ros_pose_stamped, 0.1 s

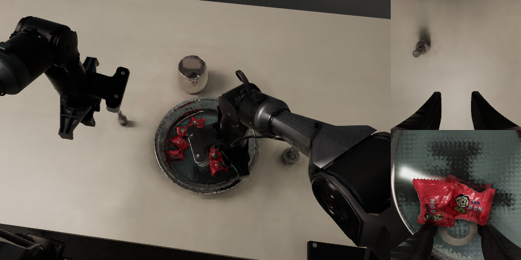R 273 -57 18, -1 0 -100, 93 37 -1, 43. L 274 228 132, -1 0 -100, -100 4 1, 27. Camera -13 -19 741, 42 6 -91, 13 -99 0
right_pose: {position: {x: 0.2734, y: -0.0568, z: 0.0179}, orientation: {x: -0.561, y: -0.828, z: 0.001, w: 0.003}}
right_gripper: {position: 0.0434}
left_pose: {position: {x: 0.2741, y: 0.2279, z: 0.1320}, orientation: {x: 0.694, y: -0.720, z: -0.003, w: 0.004}}
left_gripper: {position: 0.0274}

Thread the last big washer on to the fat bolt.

right_pose: {position: {x: 0.2744, y: -0.0599, z: 0.0108}, orientation: {x: -0.561, y: -0.828, z: -0.003, w: 0.002}}
right_gripper: {position: 0.0427}
left_pose: {position: {x: 0.2743, y: 0.2279, z: 0.1319}, orientation: {x: 0.694, y: -0.720, z: -0.003, w: 0.003}}
left_gripper: {position: 0.0268}
